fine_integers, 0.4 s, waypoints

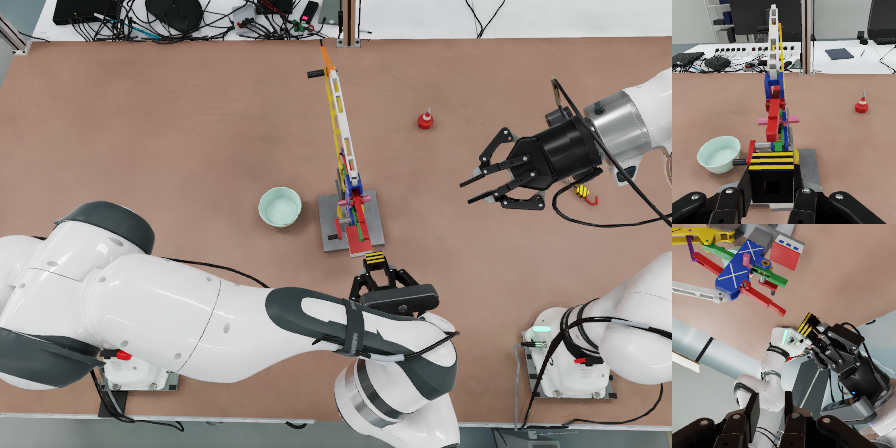R 169 -188 486, -17 80 -58, -83 -43 -35, 26. L 103 -46 291, 89 18 -43, 17 -98 -6, 35. Camera -124 9 1060, 38 3 -93, 2 -100 -3
16869,-18768,48610,-20547,10158,7360,2554,10339,-4572,29070,-25338,-1742,-15926,3488

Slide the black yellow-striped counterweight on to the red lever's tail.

16881,-18769,48611,-20549,10141,7364,2585,10514,-4869,28803,-25296,-1775,-15892,20
